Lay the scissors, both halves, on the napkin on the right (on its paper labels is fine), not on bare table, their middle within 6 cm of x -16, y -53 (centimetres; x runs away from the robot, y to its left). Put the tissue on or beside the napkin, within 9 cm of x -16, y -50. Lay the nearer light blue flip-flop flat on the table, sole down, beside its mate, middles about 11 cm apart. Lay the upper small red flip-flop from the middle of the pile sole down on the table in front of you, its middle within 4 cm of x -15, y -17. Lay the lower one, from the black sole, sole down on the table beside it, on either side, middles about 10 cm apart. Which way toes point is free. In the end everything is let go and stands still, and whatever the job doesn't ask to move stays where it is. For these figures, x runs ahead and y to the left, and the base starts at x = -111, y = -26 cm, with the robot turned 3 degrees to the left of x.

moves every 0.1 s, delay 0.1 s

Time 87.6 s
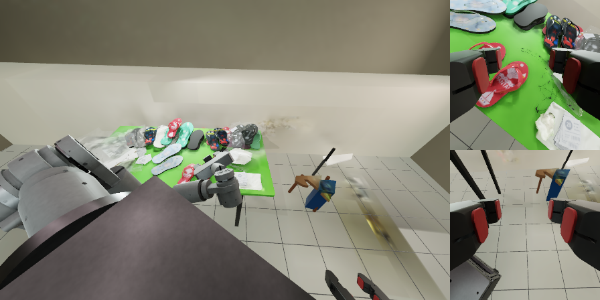C543 R625702277503564576600502494106e618606127 L475669407477565573585477548106e443631321 E536543

R491508507501492500500
R495505505500495500500
R494505505500495500500
R492507507501494500500
R491509507501493500500
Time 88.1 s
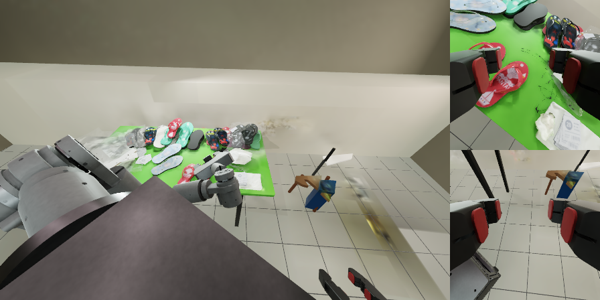C543 R620706280494564577600503505106e626604132 L475669407477565573585477548106e443631321 E536543

R491508507501492500500
R492507507500492500500
R495504506500495499500
R495505506501495499500
R492508506501493500500
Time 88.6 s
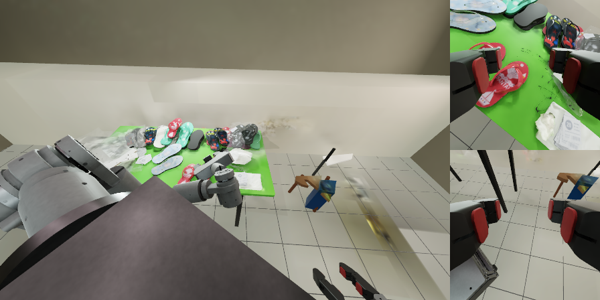C543 R615710283484563576598502519106e635603141 L475669407477565573585477548106e443631321 E536543

R491508507500493500500
R492507507500493500500
R492507508501492500500
R494505505501495500500
R494504506501495500500
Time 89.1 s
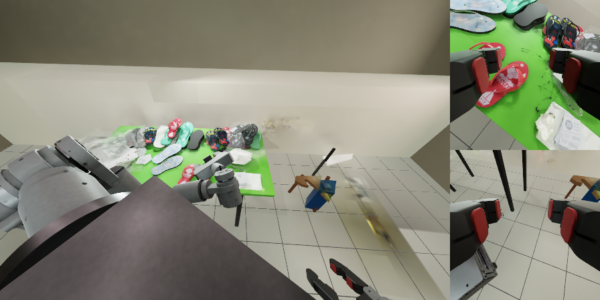C543 R612714286476562574595502530106e640602149 L475669407477565573585477548106e443631321 E536543

R492507506500493500500
R491508508500493500500
R492507509501493500500
R491507507501493500500
R493504506501495500500
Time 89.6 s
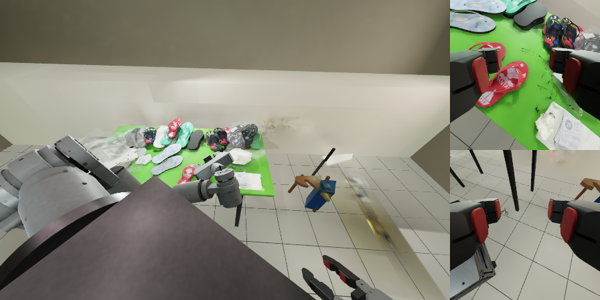C543 R607718288467562571591502541106e643603158 L475669407477565573585477548106e443631321 E536543

R493504505500495500500
R493505505500495500500
R494505506501495500500e499505513
R494505505501495500500
R493504504500496500500
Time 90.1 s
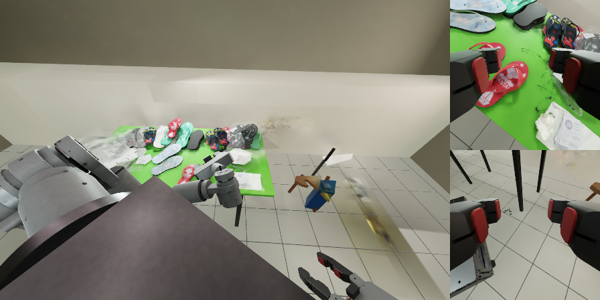C543 R604721291461561569588502548106e644604165 L475669407477565573585477548106e443631321 E536543

R494503504500496500500
R496503503500496500500
R496503503
R496503503501498500500
R496503503501497500500
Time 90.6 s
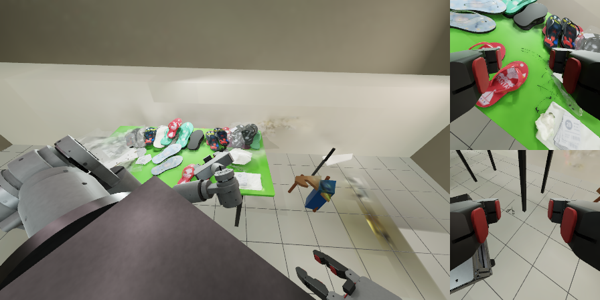C543 R602722292457561566585502553106e644606170 L475669407477565573585477548106e443631321 E536543

R498501502
R497501501
R498502502500498500500
R497503502
R497502503500498500500
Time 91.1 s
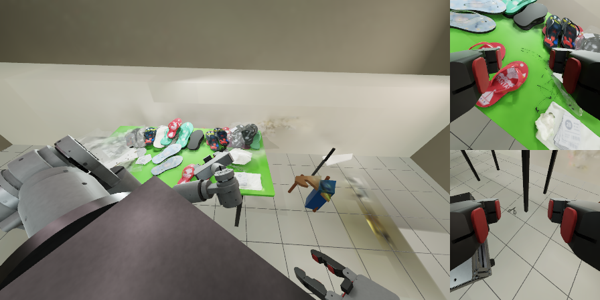C543 R602723293455561565583501556106e643607173 L475669407477565573585477548106e443631321 E536543

R497502502500498500500
R497502502500498500500
R497502502500498500500
R497502503500497500500
R497502502
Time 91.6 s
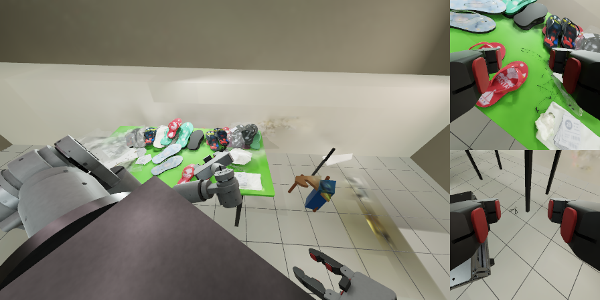C543 R600725294453561563581501559106e643607176 L475669407477565573585477548106e443631321 E536543

R497501502
hold
hold
hold
hold
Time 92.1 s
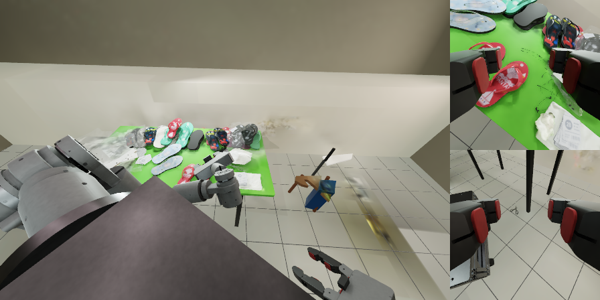C543 R599725295452561563580501560106e643607176 L476669407477565573585477548106e444631320 E536543

B499495498
B498490496
B496486494
B495482494
B495480493
B495480493
B495479493
B495480492
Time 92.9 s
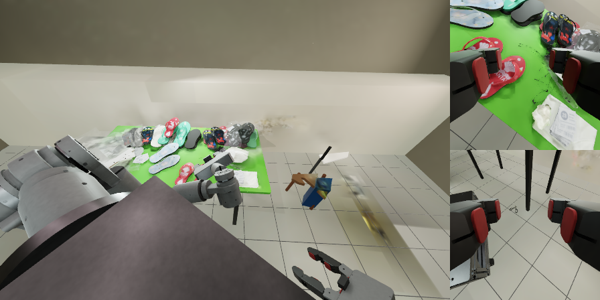C543 R596724292453561564581501559106e639607174 L474669405477565573585477547106e440630319 E536543

B495480492
B495480492
B495480492
B495479493
B495479493
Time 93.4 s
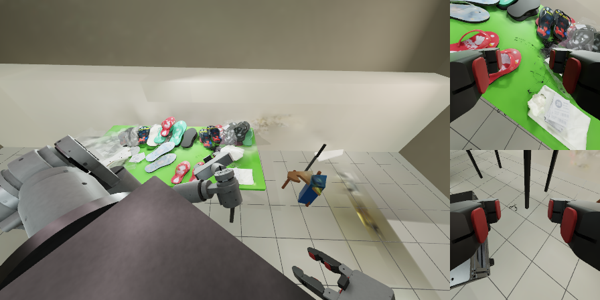C543 R600724290453561564581501559106e643607173 L478669404477565573585477547106e444631318 E536543

B495479493
B495479492
B495480492
B495480492
B495480492
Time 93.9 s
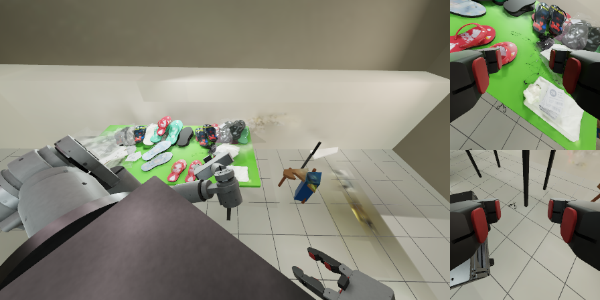C543 R598723291453561564581501558106e641606173 L476668404478565573585477547106e443630319 E536543

B495480493
B495480493
B495479492
B495479493
B495479492
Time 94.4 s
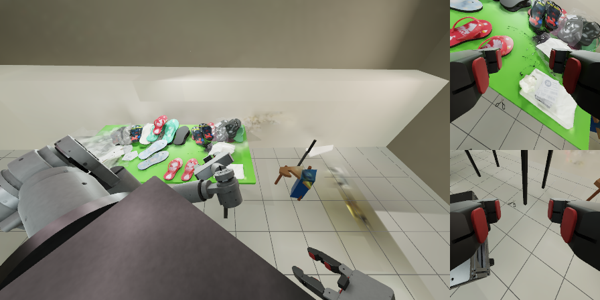C543 R597724288452561563581501559106e640606171 L474668401477565573585477547106e441630315 E536543

B495479492
B495480492
B495480492
B495480493
B495480493
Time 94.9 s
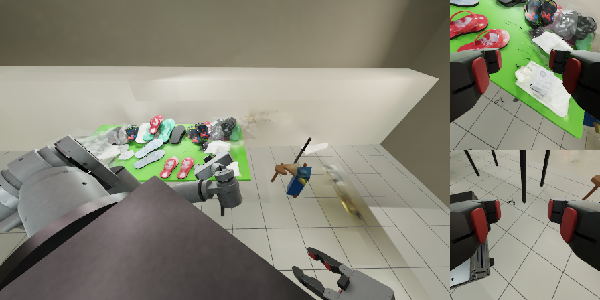C543 R604725291452561563580501560106e647608174 L480670403477565573585477548106e447632317 E536543

B495480492
B495480492
B495479492
B495479492
B495479493
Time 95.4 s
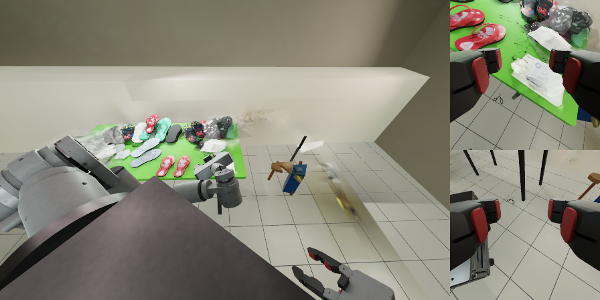C542 R596723293453561564581501558106e638606175 L474668407478565573586477546106e440630322 E536543

B495479493
B495480493
B495480493
B495480492
B495480492
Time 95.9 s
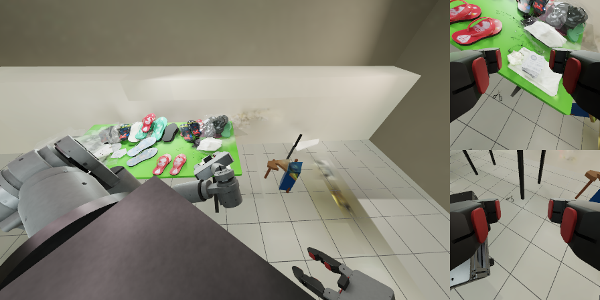C542 R601722295452561563580501560106e646605178 L476667406476565572584477549106e444629320 E536543

B495479492
B495479492
B495479493
B495480493
B495480492
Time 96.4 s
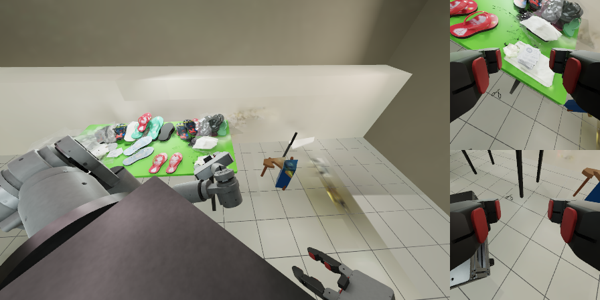C542 R597723293453561564581501559106e640605176 L475667407477565573585477547106e441629321 E536543

B495480492
B495480492
B495479493
B495479493
B495479493
